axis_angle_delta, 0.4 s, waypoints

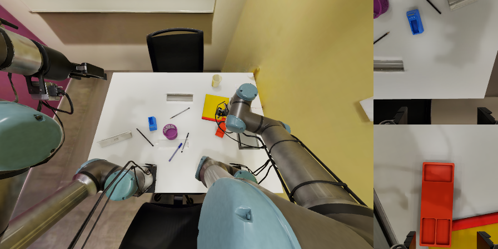R 363 -263 77, 4 -2 -100, 39 92 0, 78. L 374 320 439, 50 -1 -86, 2 100 0, 88. Camera 71 -14 764, 35 0 -94, 0 -100 0

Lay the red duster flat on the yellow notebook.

right position: -3.7 -0.1 0.6; rotation: -0.06 -0.41 -0.91 3.0; gripper: 7.8
